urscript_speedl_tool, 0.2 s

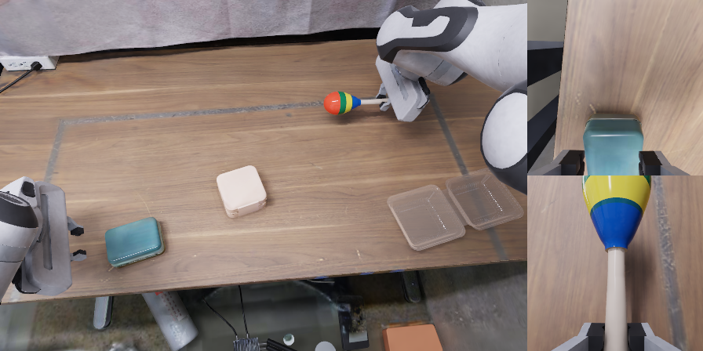R 310 654 582, -28 96 -4, -12 1 99, 16. L -349 633 202, 35 93 12, -34 0 94, 38. Camera 736, 1 87 49, 100 -1 0

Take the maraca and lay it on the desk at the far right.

speedl(in_tool([-0.054, 0.004, 0.158, 0.00, -0.02, 0.00]), a=5) # right
rq_move(225) # right
speedl(in_tool([0.000, -0.001, -0.001, 0.00, 0.00, 0.00]), a=5) # left
rq_move(121) # left
